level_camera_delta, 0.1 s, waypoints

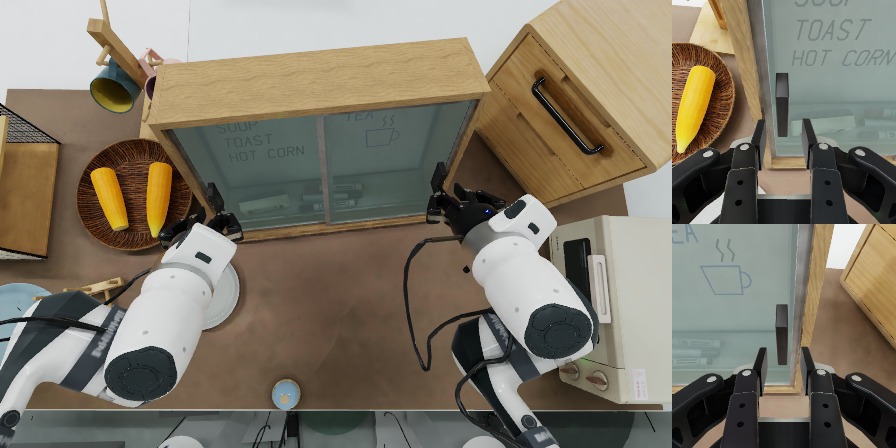R 227 654 163, -7 77 64, 99 0 11, 32. L -216 659 120, -7 77 64, 99 0 11, 33. Camera 891, 2 99 15, 100 -2 0

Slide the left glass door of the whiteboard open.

R500500499500500500500 L496527519499500500499
